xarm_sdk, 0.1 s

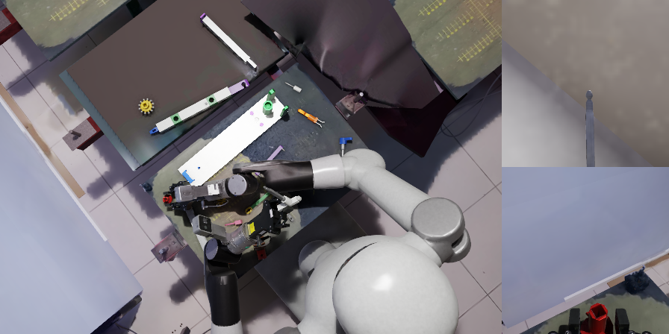R 492 254 12, 46 79 -41, 86 -50 0, 29. L 267 10 318, -1 -77 64, -74 43 51, 14. Camera 329 67 1302, 6 -5 -100, -63 -77 0
right.set_servo_cartesian([491.9, 253.6, 12.0, -179.8, -65.5, 59.7])
right.set_gripper_position(351)
left.set_servo_cartesian([266.6, 10.0, 317.9, 38.9, -34.9, 34.8])
left.set_gripper_position(170)

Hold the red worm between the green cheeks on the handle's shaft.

right.set_servo_cartesian([495.0, 259.0, 8.3, -179.5, -65.4, 59.4])
right.set_gripper_position(352)
left.set_gripper_position(0)
